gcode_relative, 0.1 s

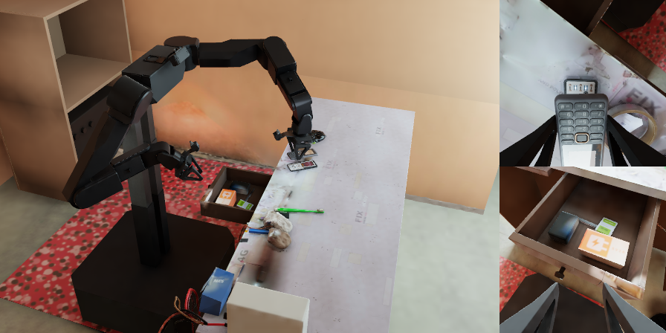R 187 -87 36, 69 33 -65, 44 -90 0, 45. L 505 129 67, -8 -6 -100, -60 80 0, 50. Camera 900 -1533 1167, -28 78 -56, 94 33 0

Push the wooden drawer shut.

T1 G91 G1 X1.4 Y0.9 Z-17.7 A0.2 B0.1 C0.2 S0.5
T2 G91 G1 X1.3 Y0.3 Z-2.5 A0.2 B-0.1 C-0.2 S7.5
